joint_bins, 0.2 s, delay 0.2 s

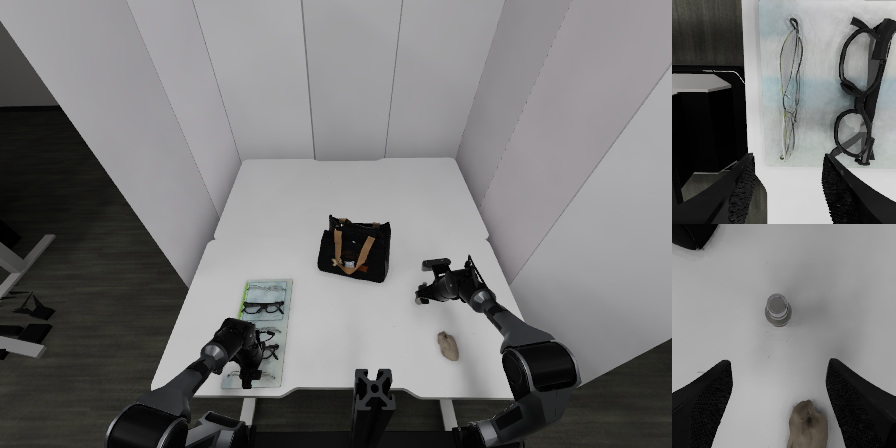R joints 6 92 -61 -3 41 2, 366 -251 135, 36 6 -93, 14 -99 -1, 67. L joints -14 68 -32 0 56 -105, 161 271 94, -1 0 -100, 100 2 -1, 46. Camera -126 27 973, 69 2 -72, 1 -100 -2

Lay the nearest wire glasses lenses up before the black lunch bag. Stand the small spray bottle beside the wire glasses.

128 146 119 127 119 129 167 130 135 137 128 112 131 116
